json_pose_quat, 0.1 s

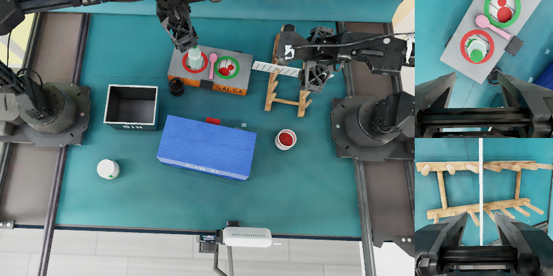R 125 -245 147, 32 11 -94, 94 -15 30, 36. L 175 74 188, 10 -25 -96, -91 -41 1, 55. Camera -277 6 836, 27 0 -96, 4 -100 1
{"right": {"position": [0.125, -0.245, 0.147], "rotation": [0.065, 0.741, 0.650, 0.156], "gripper": 0.036}, "left": {"position": [0.175, 0.074, 0.188], "rotation": [0.077, 0.833, -0.537, 0.110], "gripper": 0.055}}

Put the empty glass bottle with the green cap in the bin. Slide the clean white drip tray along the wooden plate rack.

{"right": {"position": [0.126, -0.228, 0.152], "rotation": [0.062, 0.742, 0.647, 0.166]}, "left": {"position": [0.182, 0.063, 0.159], "rotation": [0.074, 0.832, -0.540, 0.103], "gripper": 0.056}}
